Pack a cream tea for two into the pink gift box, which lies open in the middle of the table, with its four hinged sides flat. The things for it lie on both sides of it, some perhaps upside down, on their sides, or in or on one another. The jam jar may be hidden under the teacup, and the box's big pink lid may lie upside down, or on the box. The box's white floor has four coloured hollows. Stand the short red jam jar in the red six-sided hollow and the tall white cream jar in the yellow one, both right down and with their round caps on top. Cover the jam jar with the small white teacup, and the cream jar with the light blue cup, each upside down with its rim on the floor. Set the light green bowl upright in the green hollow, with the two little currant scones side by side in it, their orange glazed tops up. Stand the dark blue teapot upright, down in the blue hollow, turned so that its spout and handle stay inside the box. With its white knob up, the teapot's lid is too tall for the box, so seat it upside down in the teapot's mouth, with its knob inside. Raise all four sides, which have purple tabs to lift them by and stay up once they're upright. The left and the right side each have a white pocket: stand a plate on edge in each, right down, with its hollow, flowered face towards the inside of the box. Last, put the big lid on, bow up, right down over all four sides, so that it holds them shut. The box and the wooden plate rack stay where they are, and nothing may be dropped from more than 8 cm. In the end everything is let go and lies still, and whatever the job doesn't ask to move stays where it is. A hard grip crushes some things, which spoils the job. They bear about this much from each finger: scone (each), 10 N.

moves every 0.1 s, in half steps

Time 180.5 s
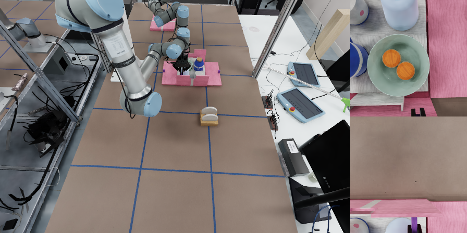C555 R513723500500600502400500502009 L514722560500600499400500502009

R500500526492500499491 L500502476
R502498518 L501500486
R501498510 L501500492
R501496508 L502498496
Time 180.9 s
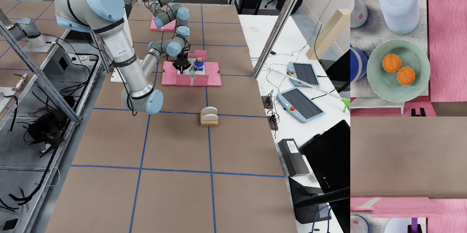C555 R513724502500600499400500502009 L514723558500600501400500502009

R501496506
R500496504
R502496504
R502496502
R502498502
hold
R502498502500500500514 L500500500498500500514
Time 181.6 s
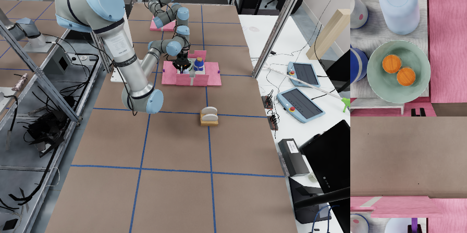C555 R513723503500600498400500502009 L514723558500600501400500502009

R500498502500500500510 L500500500498500500510
R500498500500500500510 L500500500498500500511
R500498500502500500510 L500500500500500500510
R500500498500500500507
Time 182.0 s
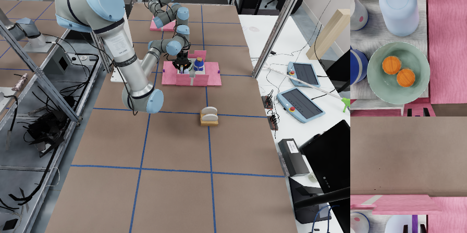C555 R513723504501600499400501502020 L514722557500600500400500502019

R500502496 L500500504
R499504494 L500500504
R500502496
R500502496
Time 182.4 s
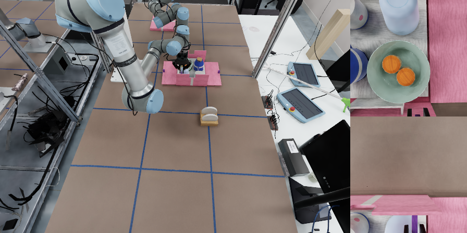C555 R513723503501600499400501502019 L514723558500600501400500502019

hold
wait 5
R502478502 L500468500
R500454502 L498438502
R519434508500488498508 L490426539498500500530
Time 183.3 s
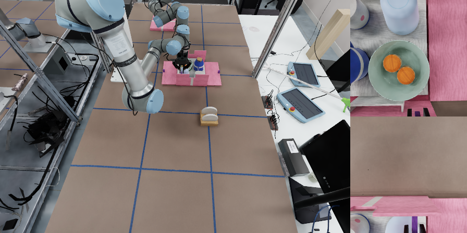C555 R513721503501600498400501502019 L514720558500600501400500502019

R538420516498478498508 L479424574498500500530
R583444532495450494508 L464450630498500502530
R623470544491424491508 L452474673500500502529
R656498555489404489500 L443494704500502502515
